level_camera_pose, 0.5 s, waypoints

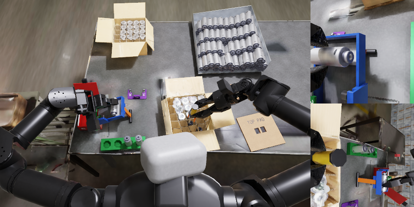R 162 931 434, -78 61 -11, -14 0 99, 22. L -224 1018 523, 37 85 36, -91 42 -5, 33. Camera 1153, -1 89 46, 100 1 0
R540733358422561489486500599022 L444754381537585536409542495033

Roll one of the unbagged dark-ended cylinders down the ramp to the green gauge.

R541733358422561489486500599000 L444756380536583543409542495000
